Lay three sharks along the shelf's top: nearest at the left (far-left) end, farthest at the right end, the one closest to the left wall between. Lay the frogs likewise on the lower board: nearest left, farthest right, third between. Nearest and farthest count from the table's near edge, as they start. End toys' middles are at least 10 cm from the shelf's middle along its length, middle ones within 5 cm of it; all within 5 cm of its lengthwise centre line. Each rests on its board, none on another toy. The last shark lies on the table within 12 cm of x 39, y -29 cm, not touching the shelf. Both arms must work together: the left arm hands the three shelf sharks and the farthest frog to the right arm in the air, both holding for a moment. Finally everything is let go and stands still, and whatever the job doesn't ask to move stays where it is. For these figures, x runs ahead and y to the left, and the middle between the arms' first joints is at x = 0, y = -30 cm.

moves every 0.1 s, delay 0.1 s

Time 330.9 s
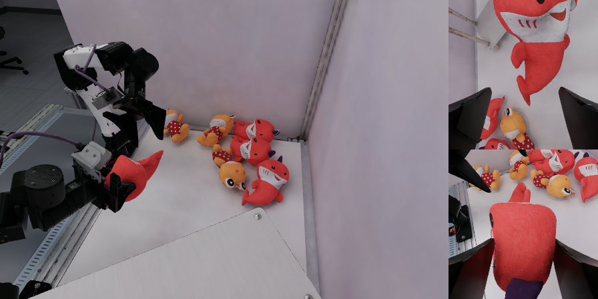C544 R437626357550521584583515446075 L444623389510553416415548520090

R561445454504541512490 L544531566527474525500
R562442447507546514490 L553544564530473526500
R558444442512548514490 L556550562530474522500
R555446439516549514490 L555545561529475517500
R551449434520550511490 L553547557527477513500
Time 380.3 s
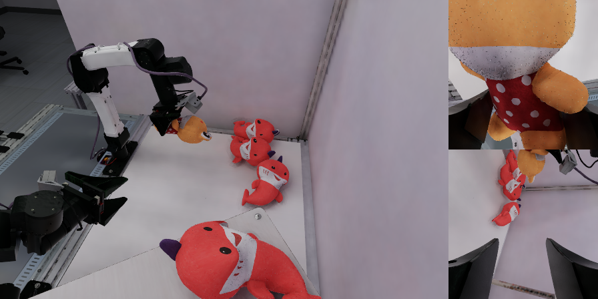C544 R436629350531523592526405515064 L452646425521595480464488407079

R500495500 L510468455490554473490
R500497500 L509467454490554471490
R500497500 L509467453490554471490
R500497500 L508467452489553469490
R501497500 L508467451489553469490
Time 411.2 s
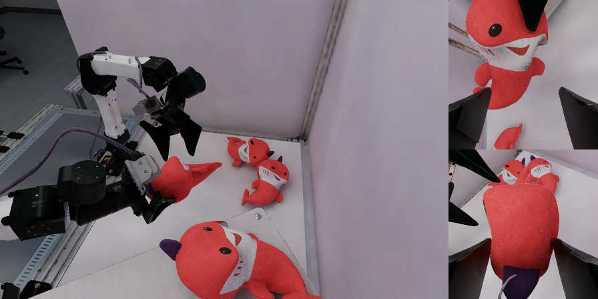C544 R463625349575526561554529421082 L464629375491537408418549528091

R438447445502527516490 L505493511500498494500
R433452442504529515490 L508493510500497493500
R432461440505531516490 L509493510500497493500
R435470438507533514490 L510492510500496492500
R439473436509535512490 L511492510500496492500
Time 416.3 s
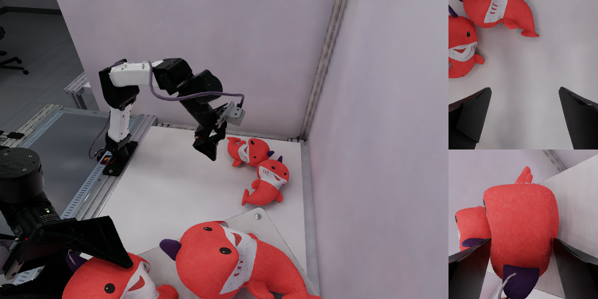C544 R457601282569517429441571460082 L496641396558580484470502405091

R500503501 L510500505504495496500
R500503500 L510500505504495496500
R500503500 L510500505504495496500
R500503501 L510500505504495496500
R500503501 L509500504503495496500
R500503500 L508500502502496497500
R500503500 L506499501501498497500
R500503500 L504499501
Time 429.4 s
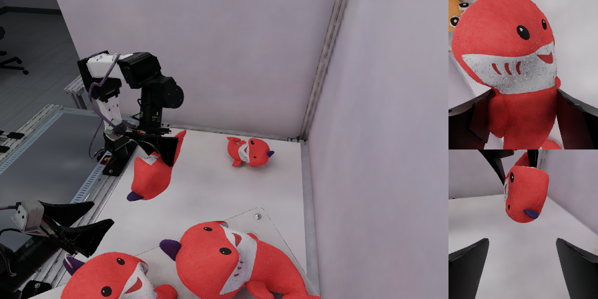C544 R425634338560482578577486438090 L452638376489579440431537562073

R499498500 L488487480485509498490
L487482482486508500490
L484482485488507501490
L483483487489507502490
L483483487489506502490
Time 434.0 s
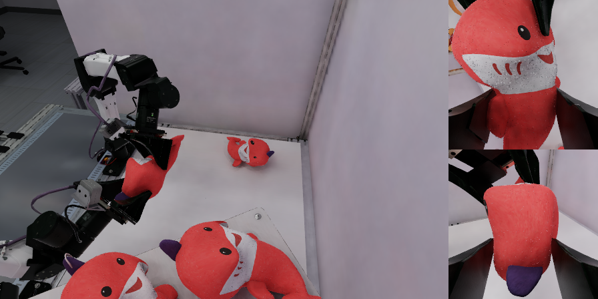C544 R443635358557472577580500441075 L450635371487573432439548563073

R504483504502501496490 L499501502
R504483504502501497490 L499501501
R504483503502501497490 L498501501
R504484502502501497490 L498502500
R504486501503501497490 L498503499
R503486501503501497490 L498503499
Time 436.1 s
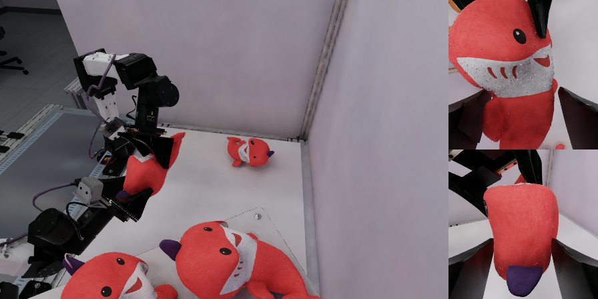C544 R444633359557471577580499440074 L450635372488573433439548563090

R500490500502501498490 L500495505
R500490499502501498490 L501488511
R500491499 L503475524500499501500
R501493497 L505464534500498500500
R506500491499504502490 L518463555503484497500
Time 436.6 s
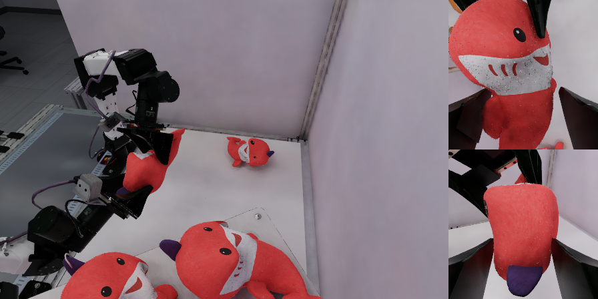C544 R444631360556470577580499440074 L450631375488573433438548563090

R510506487496506505490 L527468570506472495500
R516510476491512512490 L535484577509461498500
R521513464488517517490 L540491581511454501500
R522493449489524520490 L543499574509450505500
R518479442491526521490 L549505566506448508500
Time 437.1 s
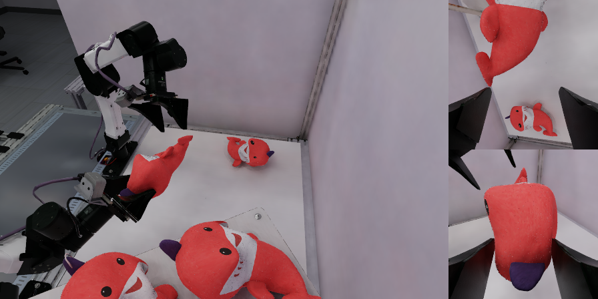C544 R449630354566477572574501433073 L460623398510577437420544540091

R504463445497525521490 L555513557502447509500
R494456447501523519490 L563517552499446508500
R485455450507521518490 L571523549496445505500
R481455451511520517490 L575528549494444504500
R477456451516520515490 L581531550491444500500
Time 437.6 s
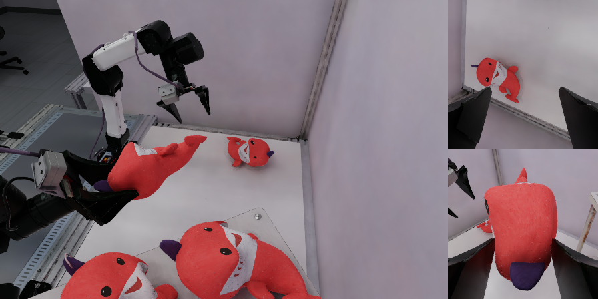C544 R449601335585481548551509414073 L476630417531582451405528487091

R474455450519520513490 L587531551488444496500
R471455446523522511490 L590536550487447492500
R469455442526523509490 L592537550486450488500
R469462435529527508490 L589542544487458486500
R471470430532530508490 L586545541489464484500
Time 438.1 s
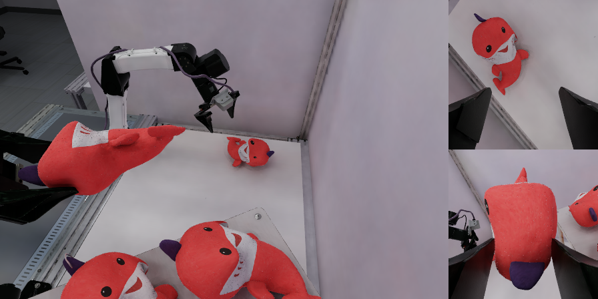C544 R438572316595474518526534410073 L499649432550580465427516433091

R473485425533535509490 L575543532493474484500
R474497422533538510490 L564540525496481484500
R478517421532542512490 L551527519499487485500
R480531420530544513490 L541518517501491486500
R492560428526544521490 L533503517502493487500
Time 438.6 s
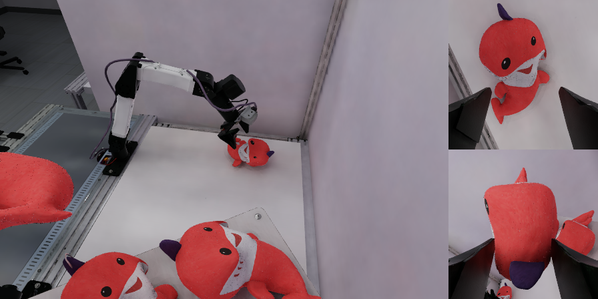C544 R423557287590475463489568427073 L516671438560575471445511417091

R499581434523542527490 L526495517502493489500
R509595457518529530490 L521492517503493491500
R512600475514517529490 L517493517503494492500
R510592490509507522490 L516494518503494493500
R508582496506503516490 L515494517503494493500
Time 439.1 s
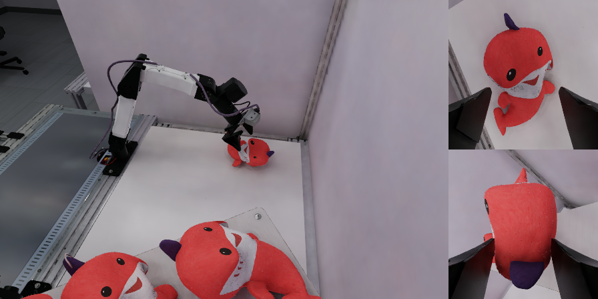C544 R424579268569507428448574457072 L520672438563572471446513417091

R501561498503501509490 L515494517503494494500
R500544499502500504490 L514495517503494494500
R503531499 L514495517503494494500
R505529499 L514495517503494494500
R506525499502500503490 L514495517503494494500
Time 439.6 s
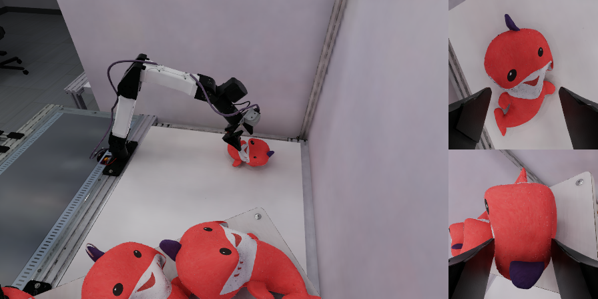C544 R423596267567515427441570460072 L520672438563572471446514417091

R506521499502500503490 L514495517503494494500
R505516499502500503490 L513495516502495494500
R505516499501500503490 L510496511502496495500
R505517499501500504490 L507497505501498497500
R504518499501500504490 L504498501
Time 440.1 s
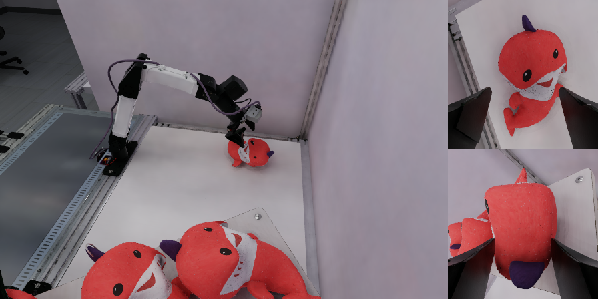C544 R424597267567514427442571460072 L523671442568569475451518415091

R504518499501500504490 L502500500
R504519499501500505490
R504519499501500505490 L502498499
R504519499501500505490 L502498499
R504519499501500505490 L502498499
R504519499501500505490 L502499499
R504517500501500504490 L502498499
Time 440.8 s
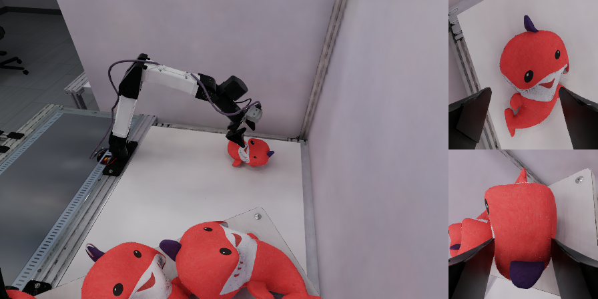C544 R424598267567514427441570460072 L523671442568569476451518414091

R502511500501500503490 L502498499
R501506500 L502499499
R500506500 L501499499
R500506500 L502499499
R500506500 L501499499
R500506500 L501499499
R500506500 L501499499
R500505501
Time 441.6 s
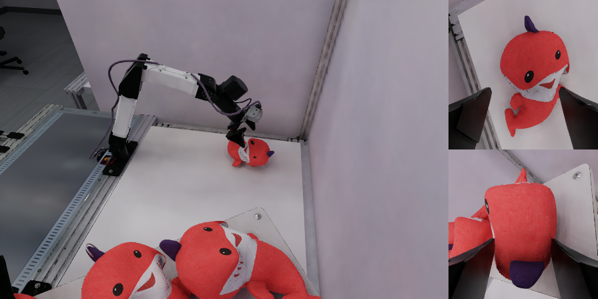C544 R425600267566516427440570461072 L523671442568569476452518414091

R500505501 L501499499
R500505501
R500505501
R500505501
R500504501
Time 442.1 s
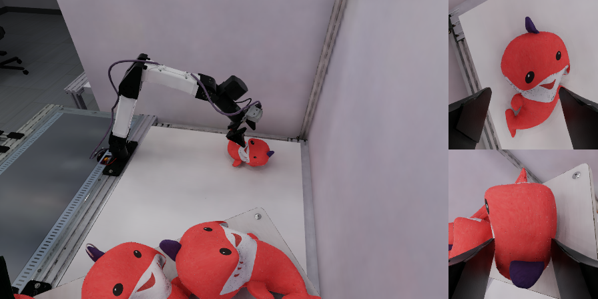C544 R425600267566516426440570461072 L524671443569569476452518414091

R500504501500499502519 L498500492502496502500
R500504501500499502519 L495500486503493504500
R500504501500499502518 L497517491503493504500
R500503501 L498534497502495504500
R496501506 L500545508501496503500
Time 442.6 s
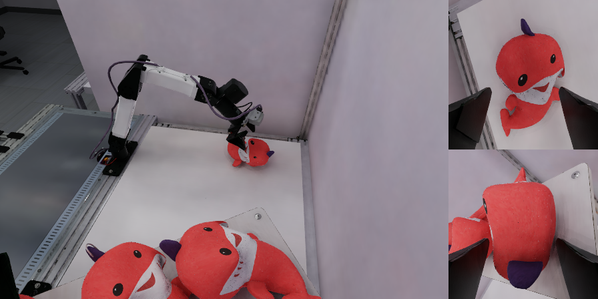C544 R425601267566516426440570461090 L523672439568570480455519413091

R491499511 L501551514501497502500
R482500520 L504539513
R474499525502500502500 L507525511501499497500
R469496521502503501500 L509514507500500496500
R467492511501507500500 L507512506500500497500
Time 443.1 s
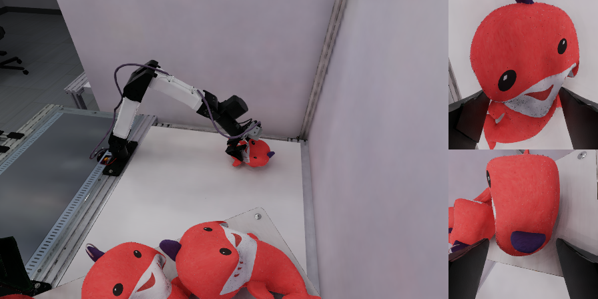C544 R423602275571518432441569458090 L522690442566573483457518412091

R470491499499509499500 L505509505
R478495494496509501500 L502506504
R484497491495509502500 L501504504
R488495491496507501500 L499503504
R490494492497505500500 L499503504
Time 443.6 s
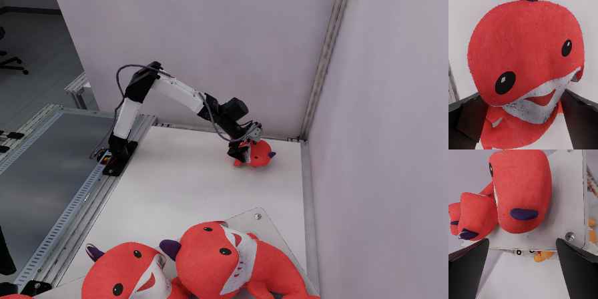C544 R416601279568519430441571461090 L524691442568572483457519412091

R492494493497504500500 L499503503
R493493494497503499500 L499503503
R494493495497502499500 L499503503
R494492496497501500500 L499503503
R495493496 L499503503
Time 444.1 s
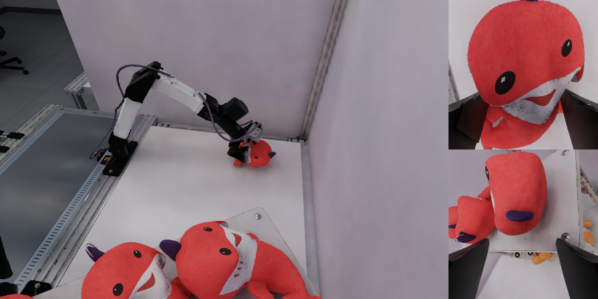C544 R415601278567519428440570463090 L524691442568572483458519412091

R495493496 L499503503
R495493496 L499503502
R495493497 L499503501
R496493497 L498503501
R496493497 L498503501
R495493497 L498503501
R496493497 L498503501
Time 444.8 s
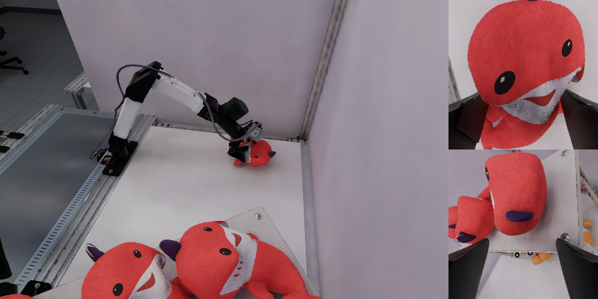C544 R415601278567519428440570463090 L524692443568571484458519411091

R495493496 L498502501
R495493496 L498502500
R496493497 L499502500
R496493497 L498502499
R496493497 L498502500
R496493497 L498502500
R496493497 L498502499
R496493497 L498502499
R496493497 L498502499
R496493497 L498502499
R496493497 L498502499501501501460
R496493497 L499502500501501501460
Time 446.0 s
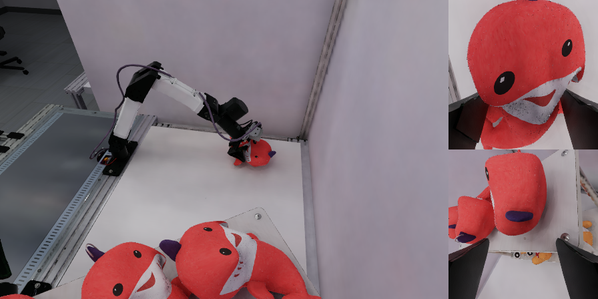C544 R415601278567519428440570463090 L524692443568571483458519411087

R496493497 L498503500500501501460
R496493497 L497503499500501501460
R496493497 L498503499500501501460
R496493497 L498502499500501501460
R496493497 L497493499
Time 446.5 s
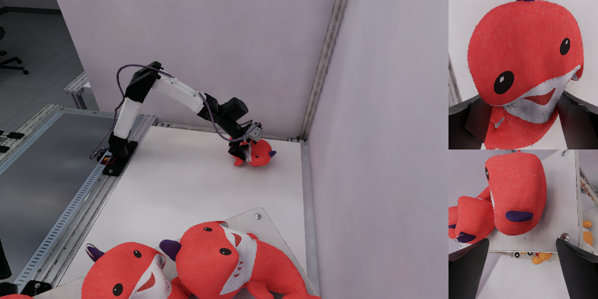C544 R415601278567519428440570463090 L524692443568571483458520412079

R496493497 L497484499
R496493497 L497464500
R496495497 L497445500
R498498498 L490425484500503501490
L485409468500505499490
L473414443501509499490
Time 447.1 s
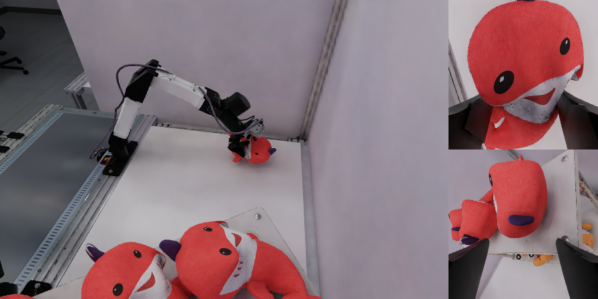C544 R414599277566517427440571463090 L523685443564575483456517412079

L465426424501512499490
L456450415501513501490
L453468417501512502490
L454478423500511501490
L453482427500510500490
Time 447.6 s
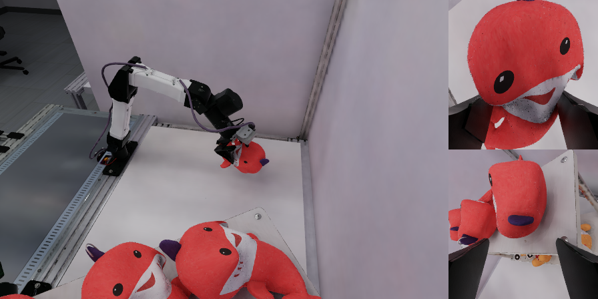C544 R414599277566517427440570462090 L511668412558576471439517423078

L451487428499511499490
L451489428499511497490
L451493428497511495490
L454493428496511493490
L457498429493510491490
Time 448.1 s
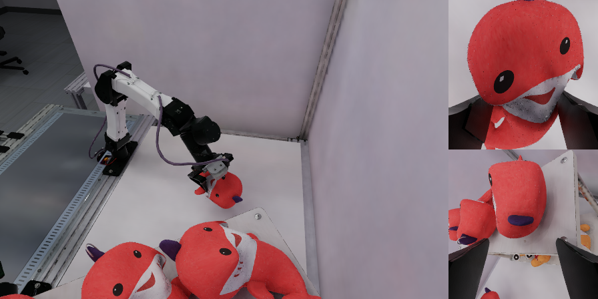C544 R414599277566517427439569461090 L490673382547580462423515438078

L460501430492510490490
L470510444491507490490
L481516455491504490490
L497517472491500491490
L508517484493497492490
